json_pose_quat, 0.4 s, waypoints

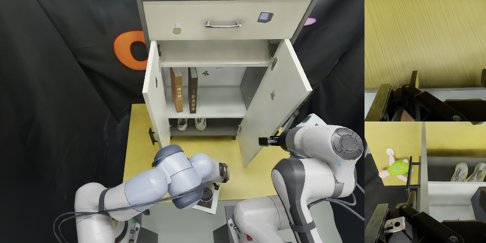R 249 -359 636, 46 2 -89, -1 100 2, 88. L 260 -158 25, 41 -15 -90, -30 -95 2, 88. Camera -87 -12 1343, 53 0 -85, -3 -100 -2
{"right": {"position": [0.249, -0.359, 0.636], "rotation": [0.239, -0.002, 0.971, 0.010], "gripper": 0.088}, "left": {"position": [0.260, -0.158, 0.025], "rotation": [0.042, 0.964, -0.149, 0.218], "gripper": 0.088}}

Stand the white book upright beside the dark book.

{"right": {"gripper": 0.087}, "left": {"position": [0.264, -0.142, 0.102], "rotation": [0.002, 0.946, -0.195, 0.260]}}
